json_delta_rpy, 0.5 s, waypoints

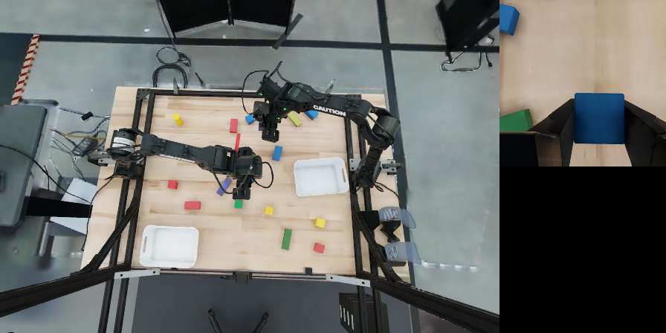R 186 -61 109, 1 41 -91, -100 6 2, 15. L -20 -19 79, 0 -41 -91, -100 1 -1, 30. Camera -213 -27 965, 26 1 -97, 3 -100 -1

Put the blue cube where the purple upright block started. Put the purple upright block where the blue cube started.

{"right": {"position": {"x": 27.8, "y": -40.7, "z": 18.9}, "rotation": {"roll": 0.2, "pitch": -0.1, "yaw": -6.8}, "grip": 0.00}, "left": {"position": {"x": 84.8, "y": 53.7, "z": 42.7}, "rotation": {"roll": 0.0, "pitch": 0.0, "yaw": 10.8}, "grip": 0.00}}
